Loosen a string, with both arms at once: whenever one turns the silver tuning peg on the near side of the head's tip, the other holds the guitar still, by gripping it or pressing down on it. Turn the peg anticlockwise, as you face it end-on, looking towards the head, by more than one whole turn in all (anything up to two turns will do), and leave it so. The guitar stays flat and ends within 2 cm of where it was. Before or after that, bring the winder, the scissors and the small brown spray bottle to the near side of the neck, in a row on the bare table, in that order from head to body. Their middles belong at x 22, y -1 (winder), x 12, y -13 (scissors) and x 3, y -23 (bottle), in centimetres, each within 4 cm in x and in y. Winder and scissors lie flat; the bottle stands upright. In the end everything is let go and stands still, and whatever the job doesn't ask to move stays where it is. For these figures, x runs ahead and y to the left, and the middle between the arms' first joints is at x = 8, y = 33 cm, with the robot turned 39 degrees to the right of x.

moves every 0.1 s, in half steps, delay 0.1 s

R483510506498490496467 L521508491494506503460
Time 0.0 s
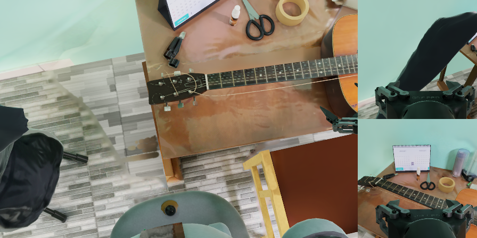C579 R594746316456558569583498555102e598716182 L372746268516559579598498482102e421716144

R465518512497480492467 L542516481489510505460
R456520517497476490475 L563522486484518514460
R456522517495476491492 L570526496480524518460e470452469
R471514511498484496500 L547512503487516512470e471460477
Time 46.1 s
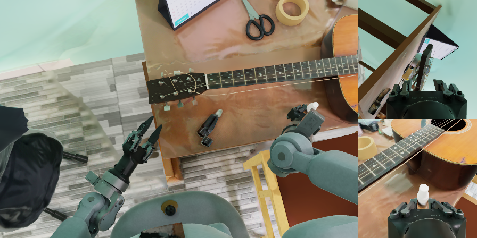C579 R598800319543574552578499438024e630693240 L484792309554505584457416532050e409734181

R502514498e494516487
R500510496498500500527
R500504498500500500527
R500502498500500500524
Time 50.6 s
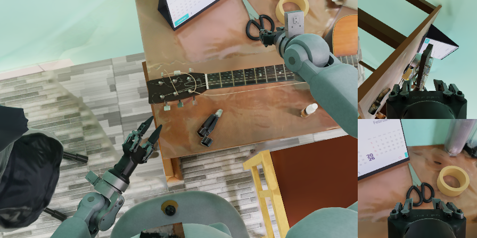C579 R566791378492582557599498517043e619700262 L484792309554505584457416532050e409734181

R491528543498490500500e478490549
R493520539500490500500
R496518531500492498500
R498510518
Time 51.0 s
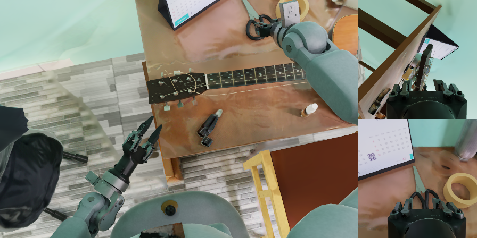C579 R564796385487583555597498525043e615700270 L484792309554505584457416532050e409734181

R496506517500496500500e493486523
R496508517e493482527
R500506518500496500500
R498506514
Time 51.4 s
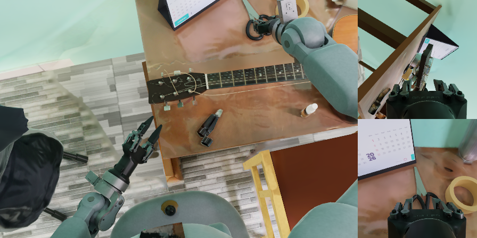C579 R563798388486583554596498527043e613699274 L484792309554505584457416532050e409734181

R498504514500498500500
R497504512500496500500
R497502512e494484521
R499504512e494482521
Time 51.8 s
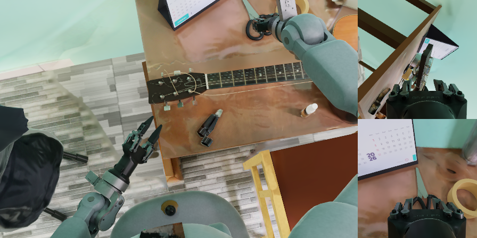C579 R561800390484583553595499530043e611699276 L484792309554505584457416532050e409734181

R501500510
R503498506
R498496504
R498496504
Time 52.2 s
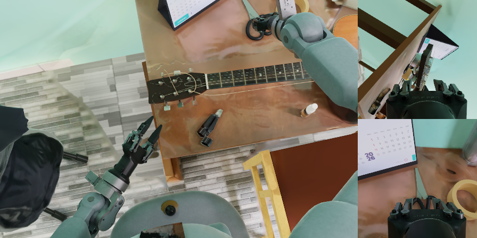C579 R562801391484583553595499530043e610697279 L484792309554505584457416532050e409734181

hold
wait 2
R494514517
R488530534
R488542536
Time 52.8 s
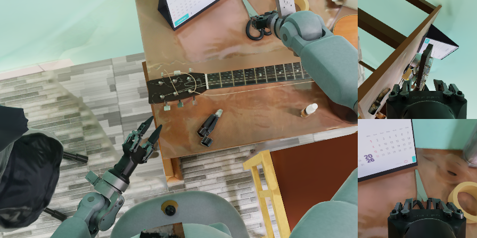C579 R561802394484583553595499531043e608698280 L484792309554505584457416532050e409734181

R496546531
R504540518
R505532509
R505518505500500498460
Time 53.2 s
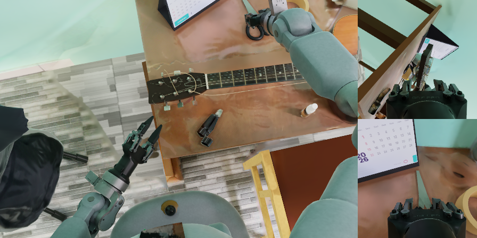C579 R558810399483583553595499531043e599702285 L484792309554505584457416532050e409734181

R504506502500498498460
R502502500500498500468
R502502500500500500472
R504502500500500498472
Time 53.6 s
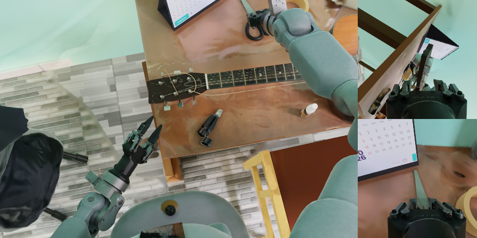C579 R559812399483583553595499531029e598703286 L484792309554505584457416532050e409734181

R504502498500500498472
R501486494
R501472492
R500454482500494502490
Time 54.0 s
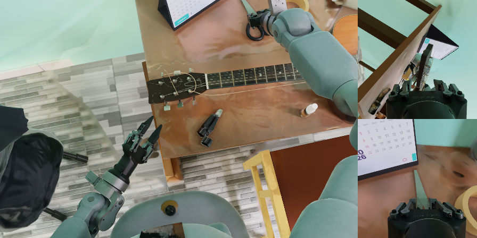C579 R559810398484583553595498531029e600701285 L484792309554505584457416532050e409734181

R499444472500486502490e553454486
R502438464502480500490e558444483
R499436460502474500490
R497462474500484500490
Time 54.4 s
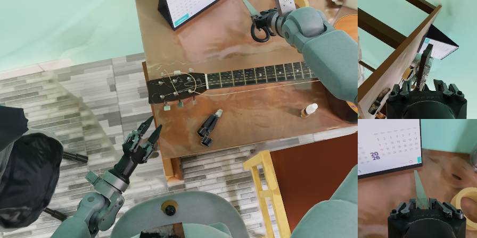C579 R559800392478583551591499541029e609694282 L484792309554505584457416532050e409734181

R499484494
R494496499
hold
hold
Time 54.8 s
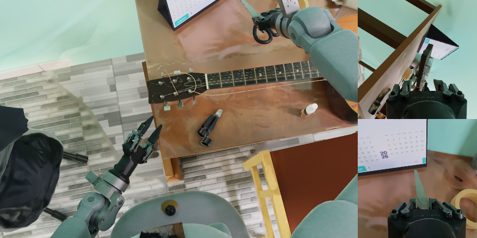C579 R559797390476583550589498545029e613690280 L484792309554505584457416532050e409734181

hold
R500478480500490502490
R501460458500482502490
R507440441502474500490
R502430429502468500490
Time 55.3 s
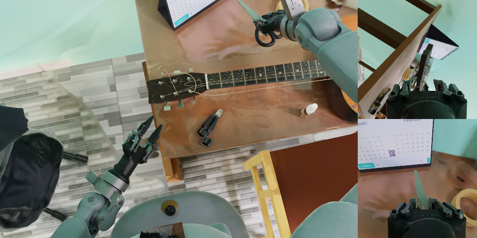C579 R559792384471583547585499553029e617686277 L484792309554505584457416532050e409734181

R499424426500468500490
R501424423500468500490
R499428424500468500490
R501432425500470500490
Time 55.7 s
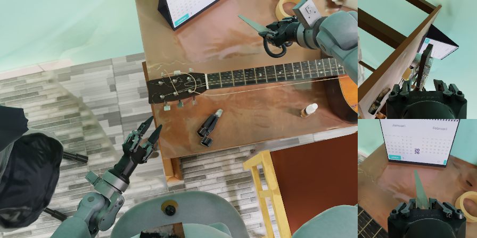C579 R560777369461584539570499571029e627675268 L484792309554505584457416532050e409734181

R498446436502474502490
R500458446502478502490
R502472445500482500490
R502474449500482500490
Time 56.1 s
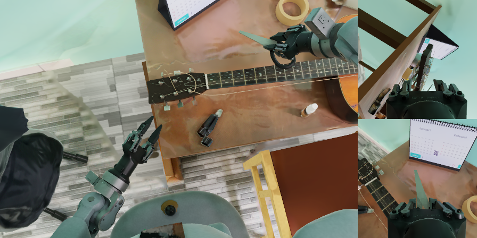C579 R560767356455583532556499583029e632668259 L484792309554505584457416532050e409734181

R502480447500482500490
R502484449500484500490
R502490445500482500490
R501492443500482500490
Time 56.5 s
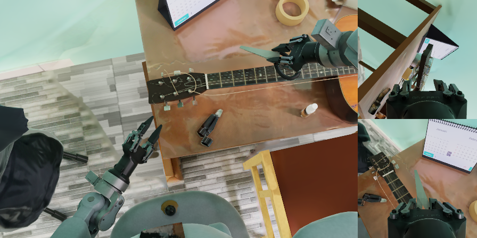C579 R560763345451583526545499589029e635664253 L484792309554505584457416532050e409734181

R501498443500484500490
R501504441500484500490
R503516441498482500490
R503522443498482500490
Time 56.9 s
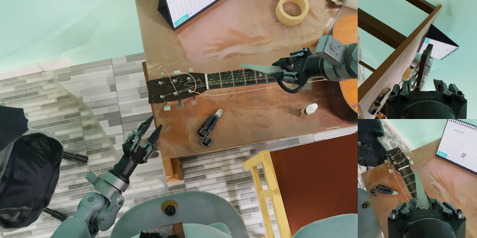C579 R560763334448583520534498594029e637661248 L484792309554505584457416532050e409734181

R504530447498482500490
R502534449498482500490
R503542457498484498490
R505548461500484498490
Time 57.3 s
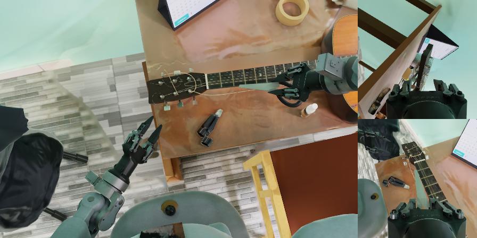C579 R560768325446583513521499598029e637660247 L484792309554505584457416532050e409734181

R502550468498482500490
R503554471498484500490
R503556477500484500490
R503556477498484500490
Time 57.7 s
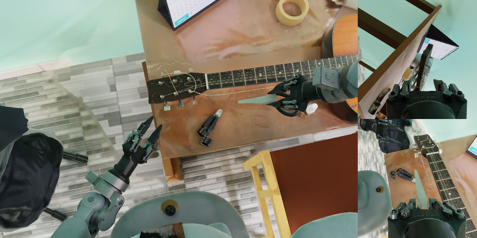C579 R560778319444583506509498600029e636663250 L484792309554505584457416532050e409734181

R504556479498484498490
R504556479498482498490
R503556477498482500490
R504558479500484500490e488538516
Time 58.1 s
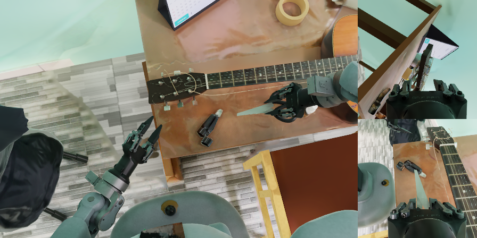C579 R560789315444583499496498600029e634668255 L484792309554505584457416532050e409734181

R506558479498484498490e488540514
R502556480498484500490
R501534490500490500490
R503530490500492498490
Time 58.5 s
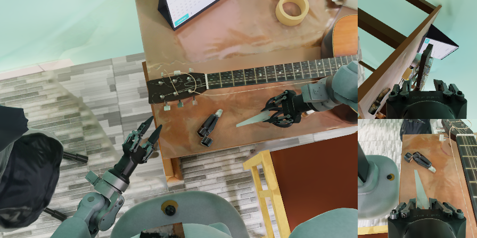C579 R560799312445583493485499599029e631675259 L484792309554505584457416532050e409734181

R503534490500490500490
R501536488498492500490
R505524493
R503518496
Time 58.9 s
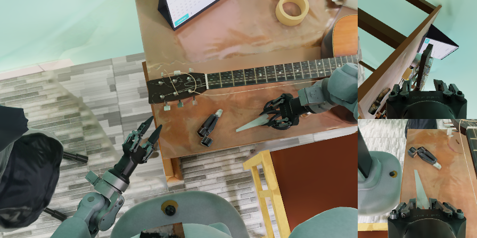C579 R561805310445583490480499598029e629678261 L484792309554505584457416532050e409734181

R501520494
R501522492
R501518494
R502514496
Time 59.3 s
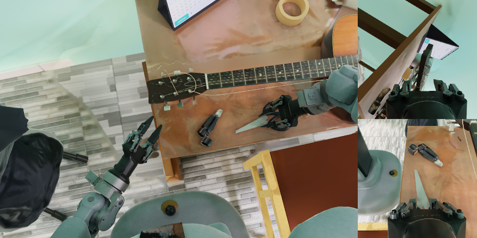C579 R561808310445583489479499598029e629680262 L484792309554505584457416532050e409734181

R502514496
R501514494
R501514494
R502510496500498500515
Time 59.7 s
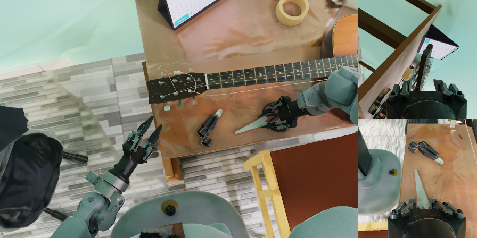C579 R561810310445583490479499598029e628681263 L484792309554505584457416532050e409734181

R502506496500498500515
R502504496500500500512
R502504496500500500505
R502502496
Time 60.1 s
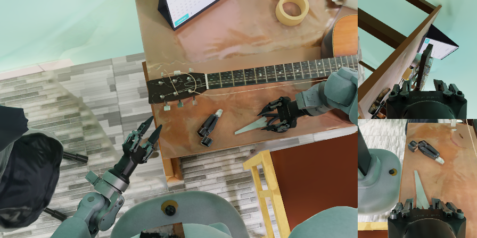C579 R561811310445583490479498598042e628682263 L484792309554505584457416532050e409734181

R502502496
R502502496
hold
hold
hold
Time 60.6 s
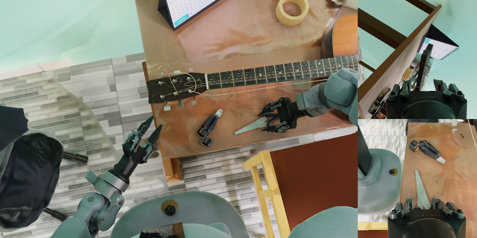C579 R561811309445583489479499598042e628681262 L484792309554505584457416532050e409734181

hold
R502478500
R504458502
R507428509
R507412511
R509408511
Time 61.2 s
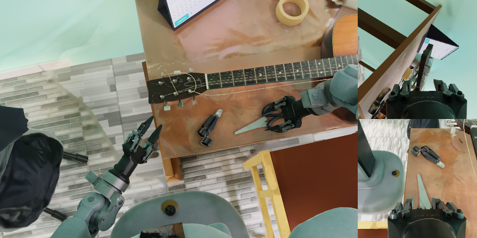C579 R563802308446583488479500598042e631676259 L484792309554505584457416532050e409734181

R511410511
R505446507
R499480508
R494496501
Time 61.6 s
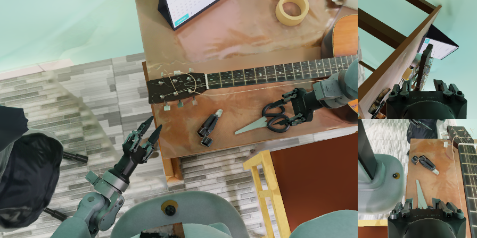C579 R565788310446583489479499598042e634669254 L484792309554505584457416532050e409734181

R498498502
R498498504
R498498504
R498498502
